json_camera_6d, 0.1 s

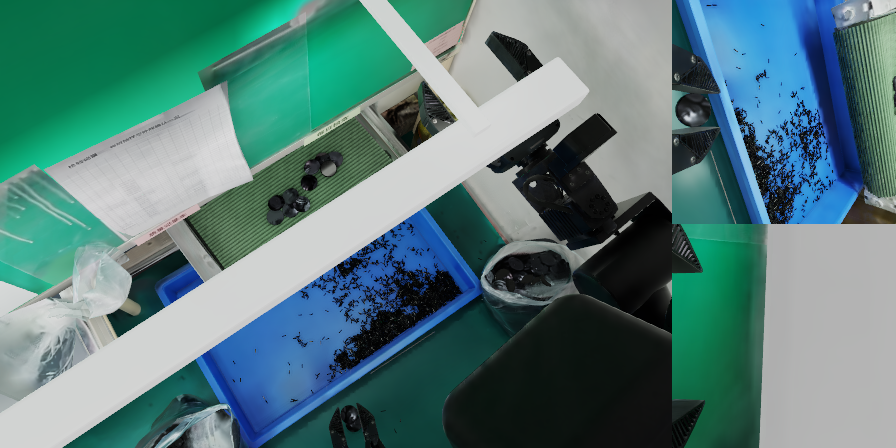R 136 -210 701, -60 -79 11, 80 -59 13, 103. L 25 346 1043, -17 -55 81, 98 -21 7, 31. Camera 1214, 0 -30 -95
{"right": {"position": [0.136, -0.210, 0.701], "rotation": [0.043, -0.169, -0.985, 0.799, -0.587, 0.135], "gripper": 0.103}, "left": {"position": [0.025, 0.346, 1.043], "rotation": [-0.131, -0.806, -0.577, 0.976, -0.206, 0.065], "gripper": 0.031}}

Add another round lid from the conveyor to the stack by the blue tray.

{"right": {"position": [0.136, -0.210, 0.701], "rotation": [0.042, -0.170, -0.985, 0.798, -0.587, 0.135], "gripper": 0.103}, "left": {"position": [0.034, 0.376, 1.085], "rotation": [-0.139, -0.805, -0.576, 0.974, -0.216, 0.066], "gripper": 0.025}}
